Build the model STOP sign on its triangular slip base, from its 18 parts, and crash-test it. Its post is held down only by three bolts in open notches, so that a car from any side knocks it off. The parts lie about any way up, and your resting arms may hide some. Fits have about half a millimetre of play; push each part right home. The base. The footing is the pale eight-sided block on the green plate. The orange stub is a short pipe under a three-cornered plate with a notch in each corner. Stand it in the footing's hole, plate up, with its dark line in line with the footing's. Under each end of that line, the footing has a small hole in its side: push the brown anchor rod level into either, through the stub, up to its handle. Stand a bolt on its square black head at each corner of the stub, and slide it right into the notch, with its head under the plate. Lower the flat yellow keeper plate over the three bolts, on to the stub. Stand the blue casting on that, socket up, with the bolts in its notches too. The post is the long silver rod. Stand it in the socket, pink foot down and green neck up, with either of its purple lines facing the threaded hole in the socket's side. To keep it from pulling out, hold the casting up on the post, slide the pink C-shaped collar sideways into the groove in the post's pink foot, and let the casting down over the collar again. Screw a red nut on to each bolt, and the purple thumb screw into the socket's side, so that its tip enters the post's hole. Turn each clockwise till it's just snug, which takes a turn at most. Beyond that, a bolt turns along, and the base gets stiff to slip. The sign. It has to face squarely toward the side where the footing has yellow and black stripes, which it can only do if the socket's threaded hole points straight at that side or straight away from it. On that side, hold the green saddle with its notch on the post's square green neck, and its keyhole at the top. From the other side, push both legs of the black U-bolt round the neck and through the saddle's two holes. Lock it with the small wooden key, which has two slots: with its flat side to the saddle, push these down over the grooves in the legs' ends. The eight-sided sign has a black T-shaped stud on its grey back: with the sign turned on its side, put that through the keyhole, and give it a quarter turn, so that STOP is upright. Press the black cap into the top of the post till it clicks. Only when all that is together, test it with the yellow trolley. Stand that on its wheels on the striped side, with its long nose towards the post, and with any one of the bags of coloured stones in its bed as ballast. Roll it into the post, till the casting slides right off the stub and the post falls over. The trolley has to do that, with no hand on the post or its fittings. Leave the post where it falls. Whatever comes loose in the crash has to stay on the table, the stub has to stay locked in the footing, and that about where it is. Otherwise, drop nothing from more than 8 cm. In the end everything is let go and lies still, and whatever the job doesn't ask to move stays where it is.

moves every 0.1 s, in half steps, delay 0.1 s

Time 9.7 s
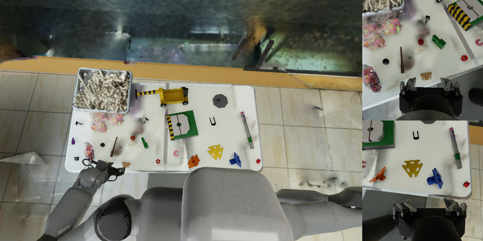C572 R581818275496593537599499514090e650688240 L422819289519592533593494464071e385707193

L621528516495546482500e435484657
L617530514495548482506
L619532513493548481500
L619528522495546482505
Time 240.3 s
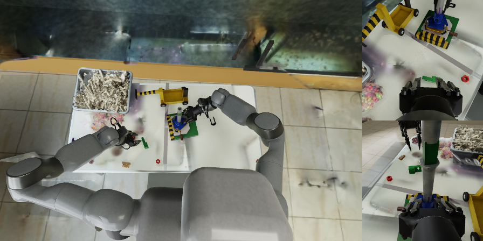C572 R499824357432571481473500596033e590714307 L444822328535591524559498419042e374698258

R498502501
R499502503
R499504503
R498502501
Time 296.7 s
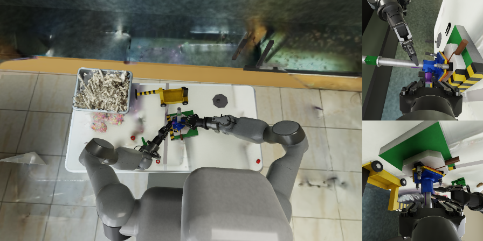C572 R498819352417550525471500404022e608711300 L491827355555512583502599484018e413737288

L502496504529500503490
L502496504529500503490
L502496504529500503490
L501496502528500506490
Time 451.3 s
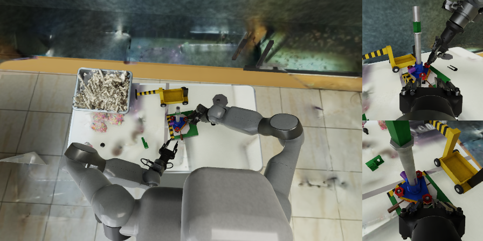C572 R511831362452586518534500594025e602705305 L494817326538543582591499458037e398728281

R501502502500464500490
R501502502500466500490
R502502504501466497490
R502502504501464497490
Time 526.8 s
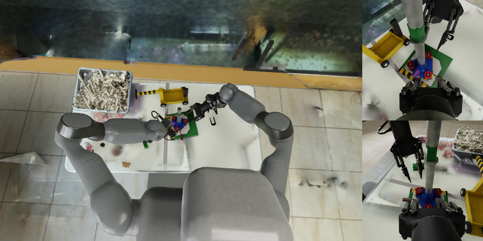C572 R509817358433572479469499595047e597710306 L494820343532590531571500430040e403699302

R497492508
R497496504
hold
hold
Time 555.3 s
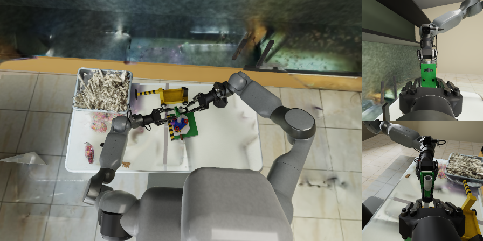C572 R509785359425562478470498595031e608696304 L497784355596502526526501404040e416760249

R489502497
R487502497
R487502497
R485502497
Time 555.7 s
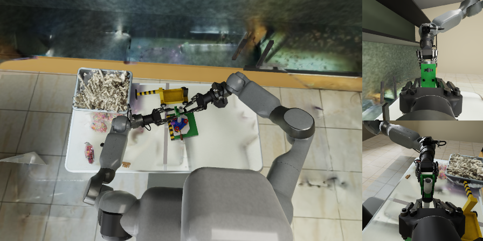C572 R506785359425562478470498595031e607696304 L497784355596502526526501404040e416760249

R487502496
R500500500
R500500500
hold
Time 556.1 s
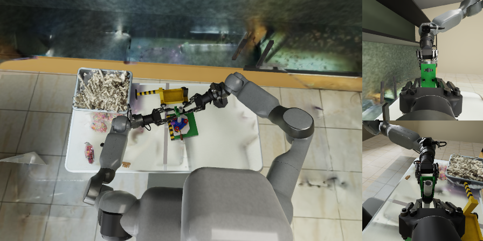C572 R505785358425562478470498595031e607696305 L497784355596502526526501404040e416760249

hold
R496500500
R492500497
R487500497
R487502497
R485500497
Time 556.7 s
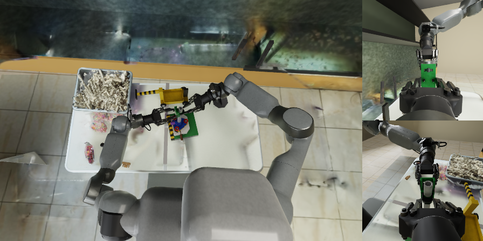C572 R504785358425563478470498595031e606695305 L497784355596502526526501404040e416760249

R500500500
R500500500
hold
hold
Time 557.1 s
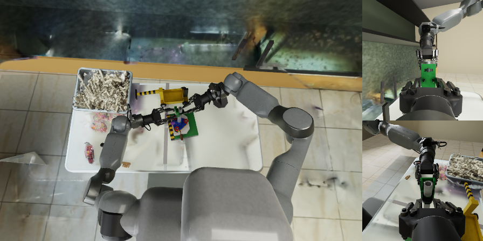C572 R504785358425563478470498595031e606695305 L497784355596502526526501404040e416760249

R508500503
R516500505
R522502507
R528502510
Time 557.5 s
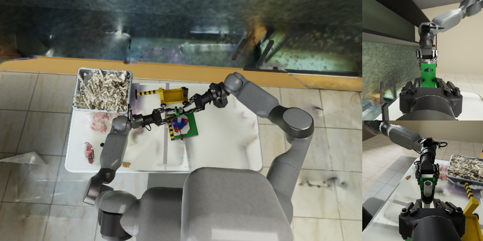C572 R505785358425562477469498595031e607695305 L498784354597502526526501403040e417760249

R529502512 L496500502
R529502512 L495500503
R531502516 L491500505
R533502517 L489500506
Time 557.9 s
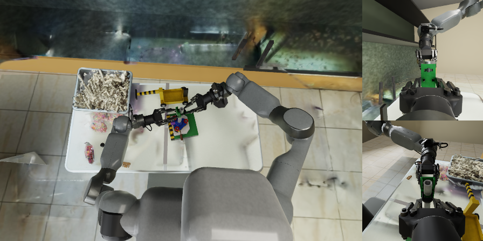C572 R506785357425561476468498595031e607696304 L499784354597502525525501403040e417760249

R537504519500504496490 L488502506
R533504517 L489500506
R516504510 L495500503
R511504508 L495500503
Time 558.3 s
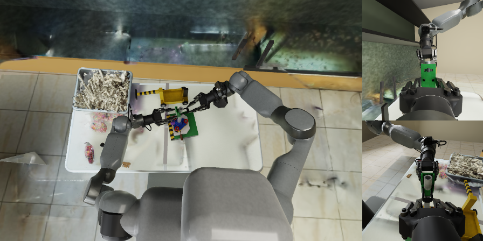C572 R510785359425562477469498595031e608696304 L498784354597502526526501403040e417760249

R510504506 L496500502
R509504504
R509504504
R506504503
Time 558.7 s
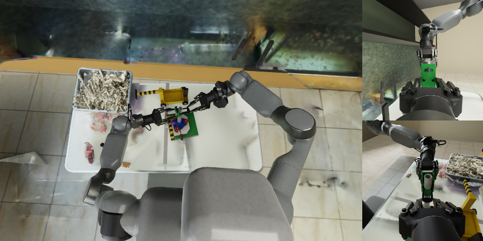C572 R511785360425562477469498595031e608695304 L498784355596502526526501404040e417760249

R504502503
hold
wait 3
R499500503500500504490
R497502504500500509490
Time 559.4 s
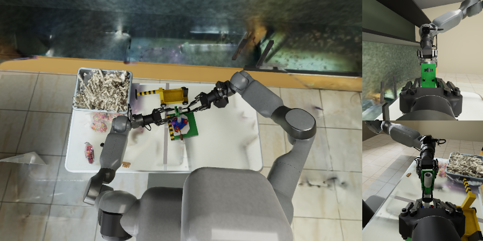C572 R512785360425563477469498595031e608696304 L497784355596502526526501404040e417760249

R496504502501500506490
R493502499
R488496499
R487496497
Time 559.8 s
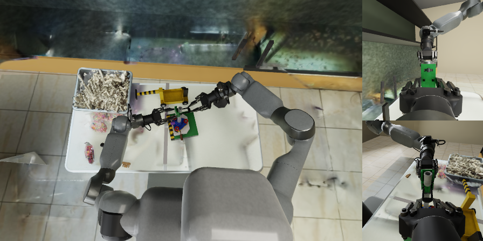C572 R512786360424561478470497595031e608697304 L497784355596502526526501404040e417760249

R485496497
R480494497
R500500500500500500490
R500500500
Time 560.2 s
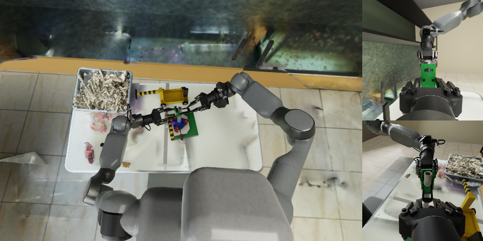C572 R511786360424561478470497595031e608697304 L497784355596502527527501404040e416760249

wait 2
R503498501
R505498502
R505500502
hold
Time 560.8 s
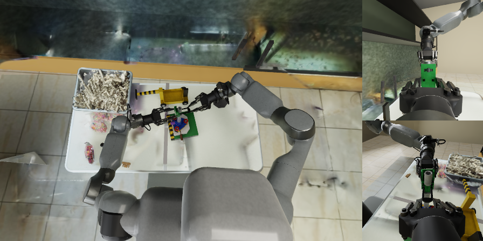C572 R512786360424561478470497595031e608697304 L497784355596502527527501404040e416760249

hold
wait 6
R498498501499500503490
R498494501
R496494502497500504490
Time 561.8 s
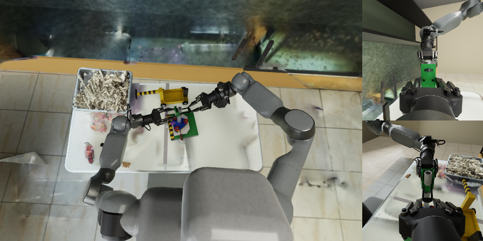C572 R512786360424560478470497595031e608697303 L497784355596502527527501404040e416760249

R496492500497500506490
R496496502
R496498500
R496496500
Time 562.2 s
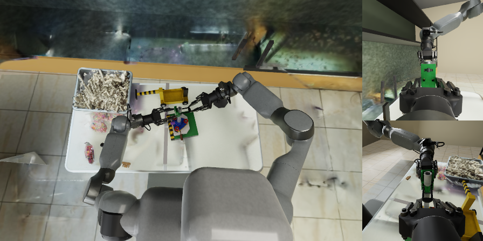C572 R512786360422558477470498595031e608698303 L497784355596502527527501404040e416760249

R496498500
R496498500
R496498500
hold
hold
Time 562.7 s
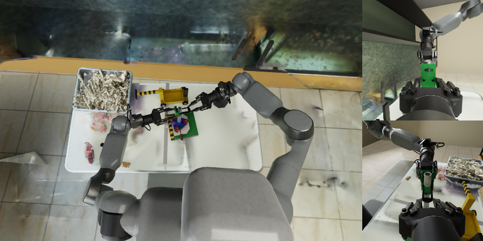C572 R512785360422558477470498595031e608699303 L497784355596502527527501404040e416760249

hold
R497500499
R496500500
R493500499
R490500498
R490498498
R490498498
R487498497
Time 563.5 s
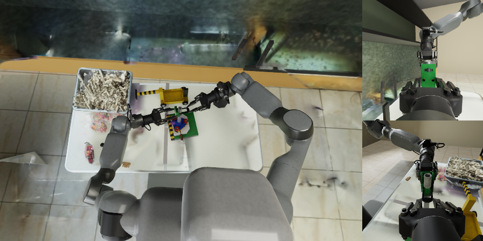C572 R510785360422558477470498595031e607699304 L497784355596502527527501404040e416760249

R485498497
R487498497
R490498498
R487498497
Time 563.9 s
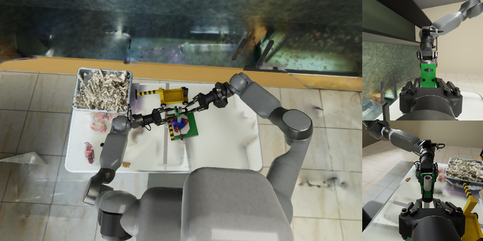C572 R508785359422558476470498595031e607699304 L497784355596502527527501404040e416760249

R488498499
R487498497
R487498497
R488498499
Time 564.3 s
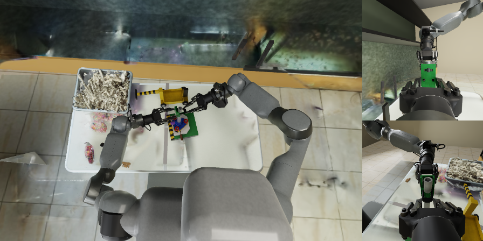C572 R506785359422558476470498595031e607699304 L497784355596502526526501404040e416760249

R488498499
R486498498
R485498497
R485498497
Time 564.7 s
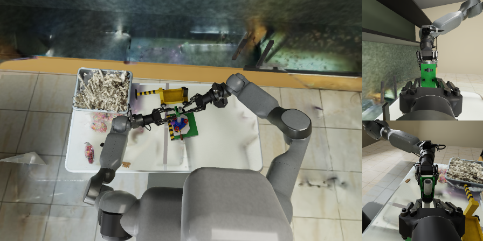C572 R504785358422558476470498595031e606698304 L497784355596502527527501404040e416760249

R488500499
R486500498
R500500500
R500500500
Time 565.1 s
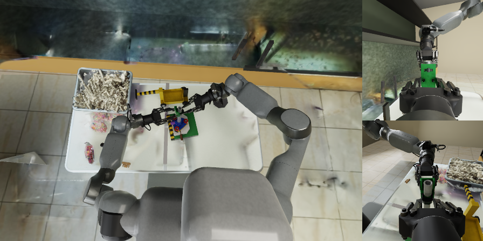C572 R503785358422558477470498595031e606698305 L497784355596502527527501404040e416760249

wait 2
L501500497500500500514
L501500497500500500513
L502500499500500500512
L499496503
L499494503
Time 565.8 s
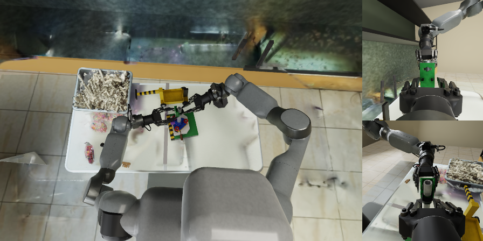C572 R503785358422558477470498595031e606698305 L497785354596503526526501404051e416760248

L499496503
hold
L475498495
L451498487
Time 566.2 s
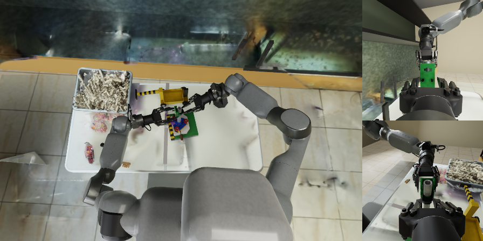C572 R503785358422558477470498595031e606698305 L497784354596502526526501404051e416760248

L434502482
L440504484
L452504486e461476493
L462504488e460474496
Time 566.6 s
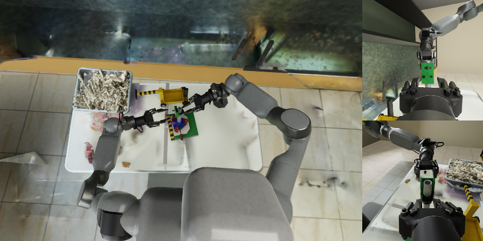C572 R503785358422558477470498595031e606698305 L486783352596502527527501404051e411757245

L469508487
L476506488
L478506491
L479504495
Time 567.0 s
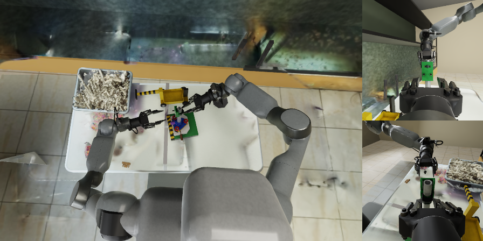C572 R503785358422558477470498595031e606698305 L480783350596502527526501404051e406754245

L482504496e479482502
L484502495e476480501
L486506494
L488502495
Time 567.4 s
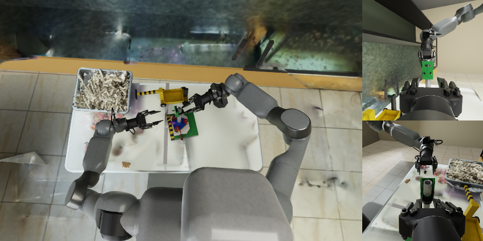C572 R503785358422558477470498595031e606698305 L477783349596502527527501404051e403751245

L488502495
L493504495
L496504497e490492503
L497504499e490492503
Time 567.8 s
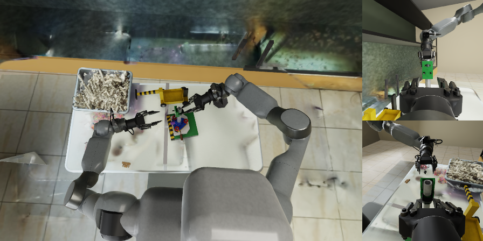C572 R503785358422558477470498595031e606698305 L476783349596502527527501404051e402751244

L497504499
hold
hold
L496500500497498499500e495496498
L482498505493494499500e485488492
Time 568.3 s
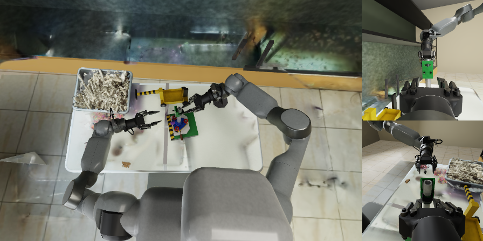C572 R503785358422558477470498595031e606698305 L476784349596502527527501404051e400749244

L464498509489486501500e469474484
L447496516483480502500e455460474
L435500513475474504500e446446469
L424506514471470506500e438432467
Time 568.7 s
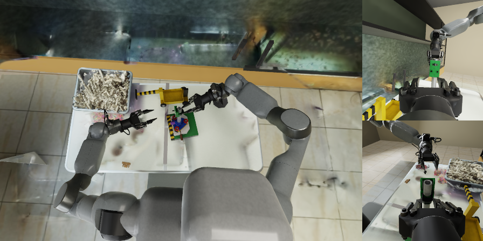C572 R503785358422558477470498595031e606698305 L467783352592506539539491408051e394743241

L420516506466468508500e434418469
L414530499461466511500e435406470
L413544484456466516500e437394478
L414560468450466521500e443382486
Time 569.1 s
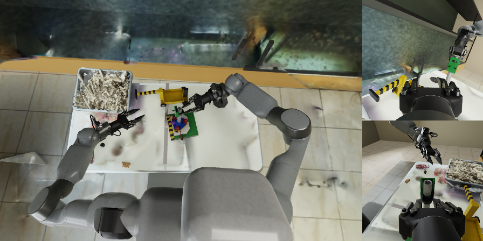C572 R503785358422558477470498595031e606698305 L448787355578524557562473427051e381726235

L416572447446468526500e450374499
L418580423443472529500e460372509
L420584397442476532500e471372522
L420582375442480537500e483376532
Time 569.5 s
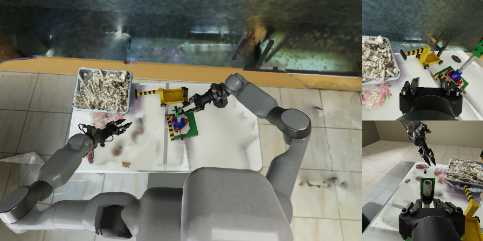C572 R503785358422558477470498595031e606698305 L428802345555560558583464458051e372701235

L421574356442484541500e492382540
L422558344442488541500e501392545
L429538345446492539500e509402552
L435522353452496538500e515418555
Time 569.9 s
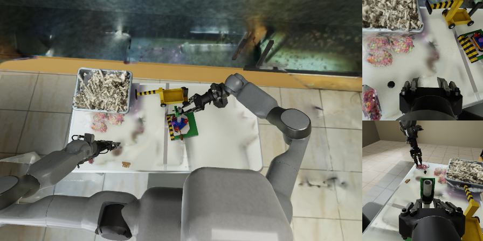C572 R503785358422558477470498595031e606698305 L410816317526591531596478482051e370679243

L444508365458500533500e516432548
L454498384466502526500e517448541
L464494413474502520500e514462531
L480496445484500513500e508480520
